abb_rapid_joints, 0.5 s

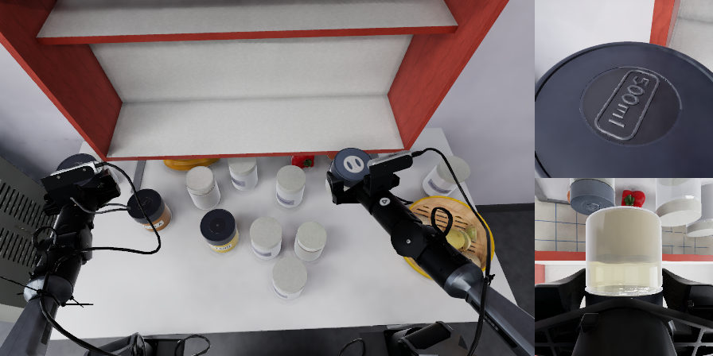R joints 18 66 -34 37 -5 -31, 349 -188 219, 87 26 -42, -29 96 1, 87. L joints 19 68 -33 5 -7 -8, 348 402 219, 86 28 -42, 31 -95 0, 84. Camera -5 1 803, 51 -1 -86, -3 -100 -1
T_ROB_R: MoveAbsJ [18.3,66.2,-33.7,36.6,-4.6,-31.0], vmax, fine, tool0;
T_ROB_R: g_MoveTo 86.8;
T_ROB_L: MoveAbsJ [19.1,68.1,-33.0,4.7,-7.2,-8.2], vmax, fine, tool0;
T_ROB_L: g_MoveTo 84.2;

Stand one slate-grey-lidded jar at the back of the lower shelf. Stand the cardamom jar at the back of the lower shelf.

T_ROB_R: MoveAbsJ [21.9,84.6,-70.4,11.8,15.9,-9.1], vmax, fine, tool0;
T_ROB_R: g_MoveTo 46.5;
T_ROB_L: MoveAbsJ [4.6,79.9,-62.7,2.5,11.4,-6.0], vmax, fine, tool0;
T_ROB_L: g_MoveTo 44.0;
